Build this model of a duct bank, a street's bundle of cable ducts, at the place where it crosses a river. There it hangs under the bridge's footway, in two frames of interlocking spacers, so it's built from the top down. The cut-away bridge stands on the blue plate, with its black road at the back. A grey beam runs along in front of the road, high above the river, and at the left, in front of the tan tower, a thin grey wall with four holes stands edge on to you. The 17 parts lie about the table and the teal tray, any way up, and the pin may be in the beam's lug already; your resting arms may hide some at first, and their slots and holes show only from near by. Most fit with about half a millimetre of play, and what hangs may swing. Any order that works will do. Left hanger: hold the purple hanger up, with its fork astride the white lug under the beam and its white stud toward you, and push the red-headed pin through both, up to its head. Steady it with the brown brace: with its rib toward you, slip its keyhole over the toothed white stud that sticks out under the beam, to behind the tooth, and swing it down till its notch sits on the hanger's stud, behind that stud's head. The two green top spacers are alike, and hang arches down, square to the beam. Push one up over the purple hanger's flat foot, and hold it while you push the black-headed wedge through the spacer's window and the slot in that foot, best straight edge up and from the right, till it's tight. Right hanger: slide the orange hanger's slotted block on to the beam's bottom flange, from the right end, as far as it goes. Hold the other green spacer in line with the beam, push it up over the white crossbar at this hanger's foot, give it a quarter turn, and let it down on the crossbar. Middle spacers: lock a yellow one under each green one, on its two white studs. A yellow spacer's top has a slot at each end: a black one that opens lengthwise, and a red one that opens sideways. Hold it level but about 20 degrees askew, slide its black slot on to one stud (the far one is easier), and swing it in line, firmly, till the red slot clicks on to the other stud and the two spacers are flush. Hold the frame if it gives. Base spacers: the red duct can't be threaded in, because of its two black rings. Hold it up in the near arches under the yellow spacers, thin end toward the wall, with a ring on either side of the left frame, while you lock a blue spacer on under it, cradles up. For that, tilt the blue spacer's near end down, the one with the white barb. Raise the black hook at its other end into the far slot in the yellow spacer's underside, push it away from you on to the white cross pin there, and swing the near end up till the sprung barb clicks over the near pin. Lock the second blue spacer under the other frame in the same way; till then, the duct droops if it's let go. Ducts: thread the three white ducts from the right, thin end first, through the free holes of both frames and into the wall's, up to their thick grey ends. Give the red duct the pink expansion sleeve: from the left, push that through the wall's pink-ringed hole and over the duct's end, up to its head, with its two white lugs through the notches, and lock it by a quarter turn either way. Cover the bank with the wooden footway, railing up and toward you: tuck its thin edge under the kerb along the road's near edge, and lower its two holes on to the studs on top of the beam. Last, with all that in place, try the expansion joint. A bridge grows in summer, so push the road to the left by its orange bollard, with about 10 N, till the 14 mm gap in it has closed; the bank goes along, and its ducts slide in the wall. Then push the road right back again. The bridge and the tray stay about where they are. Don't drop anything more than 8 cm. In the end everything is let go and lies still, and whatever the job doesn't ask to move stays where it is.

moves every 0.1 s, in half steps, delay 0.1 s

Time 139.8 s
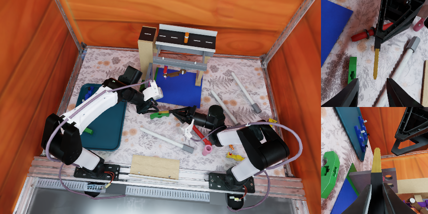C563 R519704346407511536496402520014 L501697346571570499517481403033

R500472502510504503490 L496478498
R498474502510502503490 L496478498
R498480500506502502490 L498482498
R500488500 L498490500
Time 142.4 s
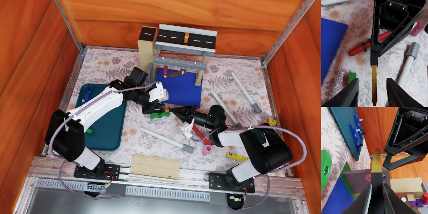C563 R519701346408509538497401516014 L509697346575566496506488401033

L512536497492498501500
L506534498492496501500
L502530498492496503500
L502530496492496503500
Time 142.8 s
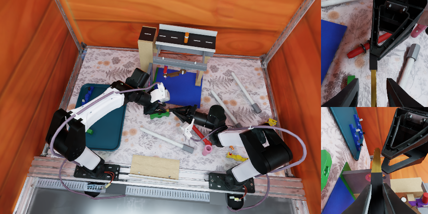C563 R519701346408509538497401516014 L510698346576565496506488401033

L502528496492498503500
L502528496492498503500
L502524498492498503500
L502516498
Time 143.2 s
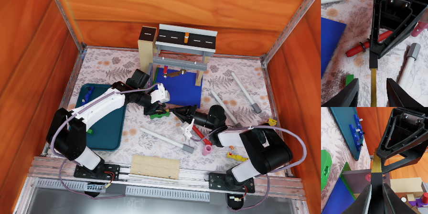C563 R519701346408509538497401516014 L510700346576565496506486401033

L502506500
hold
hold
hold
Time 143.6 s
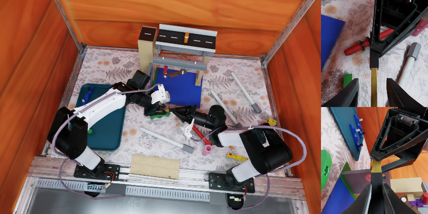C563 R519701346408509538497401516014 L510702346575566495507484402033

hold
L500500498500500500466
L500500498500500500467
L500500498500500500488
